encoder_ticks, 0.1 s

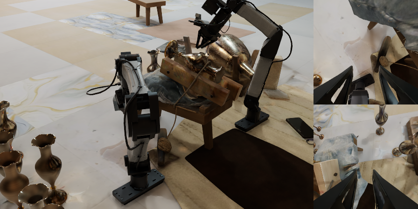R joints 31 80 113 -90 -2 25, 238 -205 373, 46 30 -84, 17 -95 -25, 36. L joints -28 58 69 -79 3 -6, 173 250 230, 30 -22 -93, -40 -91 8, 59. Camera -745 899 851, 67 -57 -47, -65 -76 0
2395,2958,3336,1023,2029,2329,36,1727,2713,2833,1148,2078,1983,59

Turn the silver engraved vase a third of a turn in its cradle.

2488,2997,3413,1015,2064,2440,36,1618,2657,2747,1186,2060,1911,58
